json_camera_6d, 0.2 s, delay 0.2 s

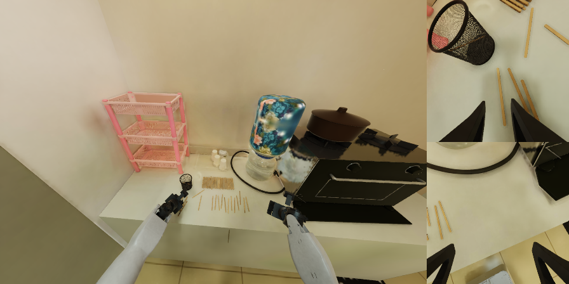R 360 373 646, 24 35 91, 89 29 -35, 89. L -228 387 807, 13 16 98, 69 70 -20, 30. Base. Camera 853, 2 -83 -56
{"right": {"position": [0.360, 0.373, 0.646], "rotation": [0.379, -0.892, 0.244, 0.894, 0.285, -0.347], "gripper": 0.089}, "left": {"position": [-0.228, 0.387, 0.807], "rotation": [0.715, -0.699, 0.023, 0.688, 0.697, -0.204], "gripper": 0.030}, "base": [0.000, 0.000, 0.000]}

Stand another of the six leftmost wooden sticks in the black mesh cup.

{"right": {"position": [0.360, 0.373, 0.646], "rotation": [0.380, -0.892, 0.244, 0.893, 0.285, -0.348], "gripper": 0.089}, "left": {"position": [-0.231, 0.435, 0.791], "rotation": [0.580, -0.815, -0.018, 0.800, 0.573, -0.177], "gripper": 0.031}, "base": [0.000, 0.000, 0.000]}
